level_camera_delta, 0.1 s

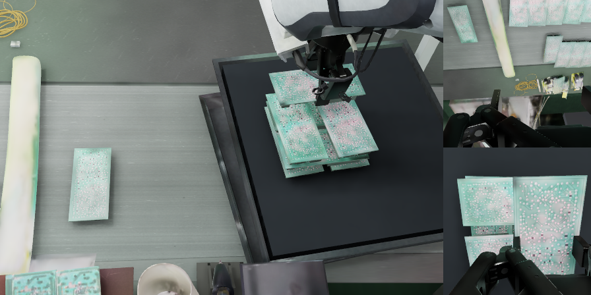R 190 670 586, 0 100 0, -21 0 98, 57. L -357 441 340, -2 87 50, -100 -1 -3, 88. Camera 852, 5 82 57, 100 -6 0

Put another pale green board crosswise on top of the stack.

R505507505500502500460 L500500500500500500501
